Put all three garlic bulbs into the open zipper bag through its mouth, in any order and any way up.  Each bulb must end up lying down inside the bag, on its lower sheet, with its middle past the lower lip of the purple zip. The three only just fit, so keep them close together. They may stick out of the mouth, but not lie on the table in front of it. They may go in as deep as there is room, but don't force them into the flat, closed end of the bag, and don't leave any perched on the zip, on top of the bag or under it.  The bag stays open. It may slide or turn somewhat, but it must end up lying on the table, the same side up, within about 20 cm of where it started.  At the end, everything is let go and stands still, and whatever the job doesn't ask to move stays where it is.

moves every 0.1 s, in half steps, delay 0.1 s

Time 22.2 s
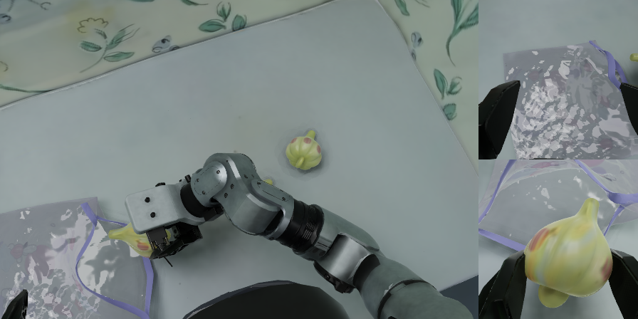C571 R464659272431565467461505592055e532638265 L424638254502560580600494502082e444635196

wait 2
R482522490499504493500
R465544481498506488500
R457558477497508486500
R460558483499508487500
R458546486502504490500
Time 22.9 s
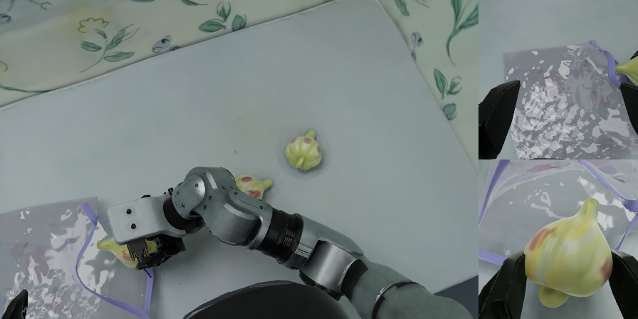C571 R457666268433567468465510593055e526637262 L424638254502560580600494502082e444635196

R459536489503502493500
R461532490
R461528490
R466522492
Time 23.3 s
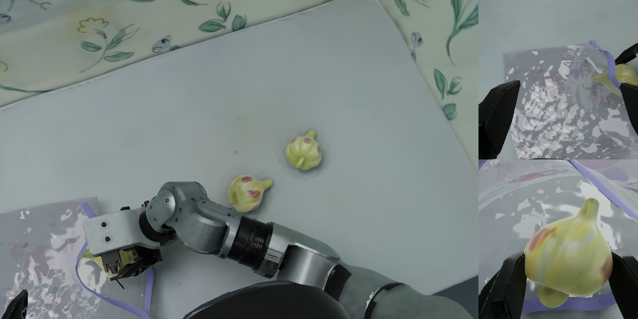C571 R449671266435569469466509594055e519634260 L424638254502560580600494502082e444635196

R471520492
R485514494
R495508496
R501502498500498500514
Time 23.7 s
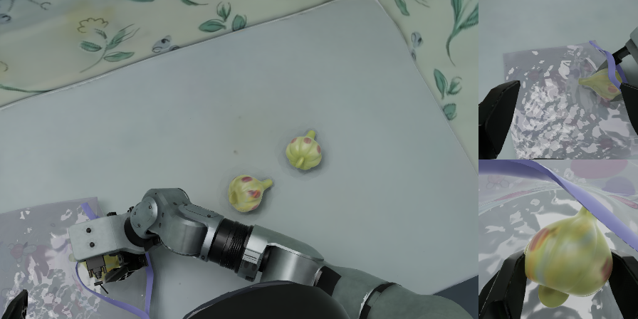C571 R445673265435570470466510594055e515632259 L424638254502560580600494502082e444635196

R501502498500498500512
R501502498500498500507
hold
hold
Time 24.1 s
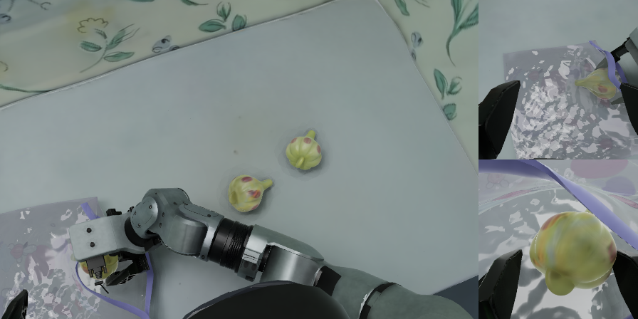C571 R445673265435569469466510594066e516632260 L424638254502560580600494502082e444635196

hold
R518480508
R538460518
R555442528503498503500
R562434529504496506500
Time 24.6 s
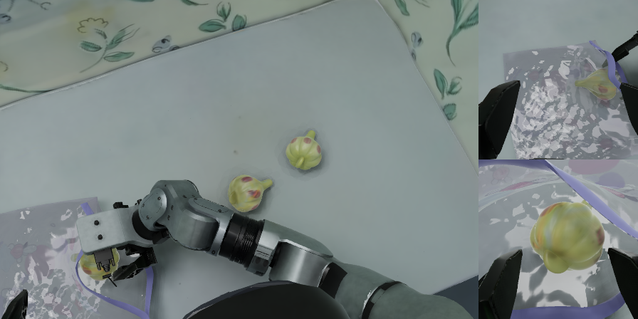C571 R451668268435569469465510593066e521634262 L424638254502560580600494502082e444635196

R573428538508490512515
R580422543511484520515
R551446528508488517508
R517468505502492512500
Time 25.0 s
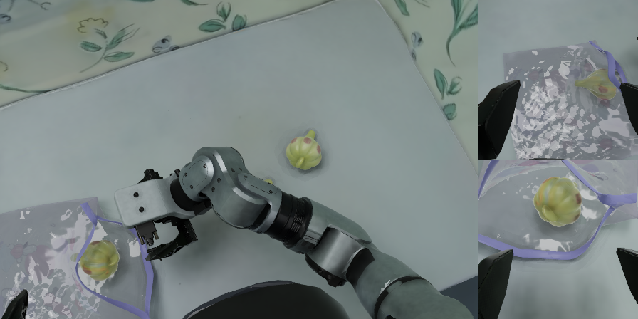C571 R464657276432567469459501591080e531635267 L424638254502560580600494502082e444635196

R499488497
R501496503
R500498504
R500498504
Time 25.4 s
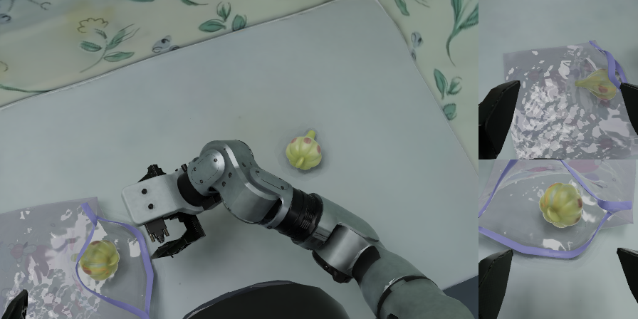C571 R464656275432565467457501590080e533635268 L424638254502560580600494502082e444635196

R500498504
hold
hold
hold
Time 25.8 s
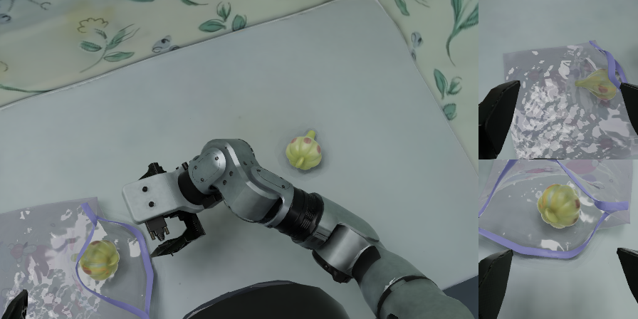C571 R464656275431565467458501591080e534635269 L424638254502560580600494502082e444635196

hold
R505504504503500499500e506500501
R520508515504498500500e519500506
R538512527509492499500e536496513
R560514539513486499500e554490521
R577514544518482499500e567484522
R590512545519480497500e578478521
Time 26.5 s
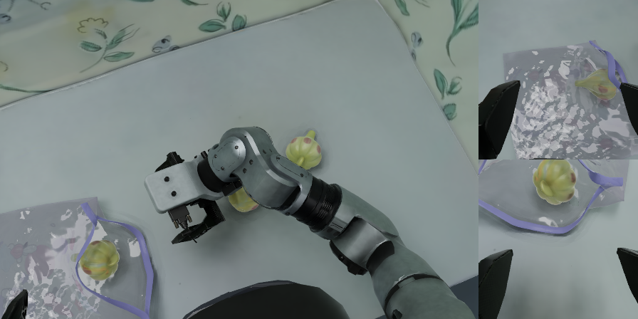C571 R475659283434569469453495588080e542633271 L424638254502560580600494502082e444635196

R599504543518478499500e582470518
R603496540518478499500e581464513
R601488533518478499500e578460505
R594482525517480501500e569458501
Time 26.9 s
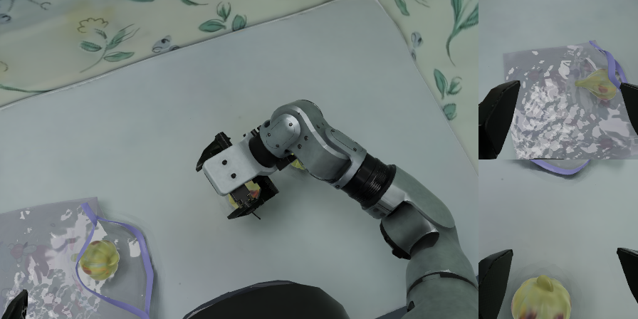C571 R494660291440575470443486581080e556628273 L424638254502560580600494502082e444635196

R581480519515484500500e558460497
R562480513511488500500e543468497
R538484508506492501500e525478498
R518490503e512490498
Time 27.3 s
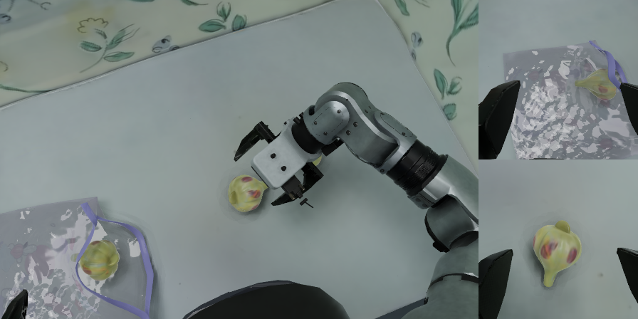C571 R506657294444577471435481574080e564622273 L424638254502560580600494502082e444635196

R509494504
R504496506
R503496508
R503496508
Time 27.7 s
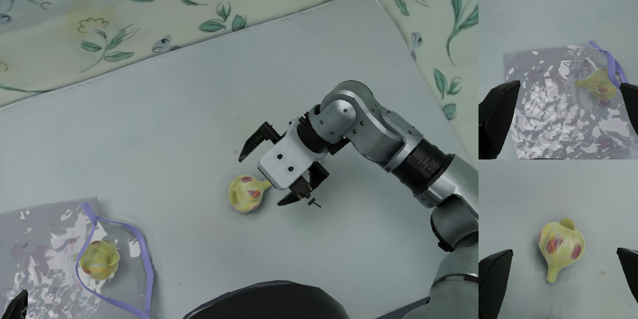C571 R507657293444577470435481573080e565621273 L424638254502560580600494502082e444635196

R503496508
R502494505
R502496505
hold
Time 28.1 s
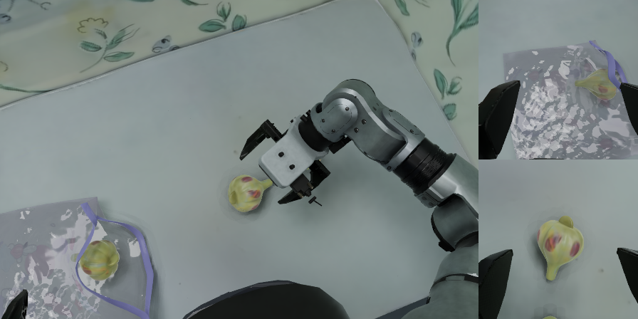C571 R507656294444577471435481574080e565622273 L424638254502560580600494502082e444635196

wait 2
R488528497
R478556495498500504500
R479562493
R482564492
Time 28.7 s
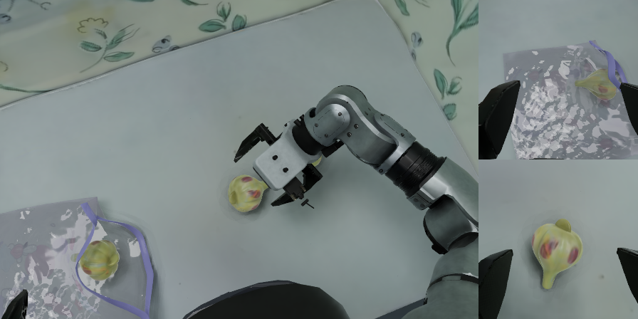C571 R504662294441575470436480574080e563624273 L424638254502560580600494502082e444635196

R479566493e475516502
R478572491e471516503
R482570492
R488544493501498498494
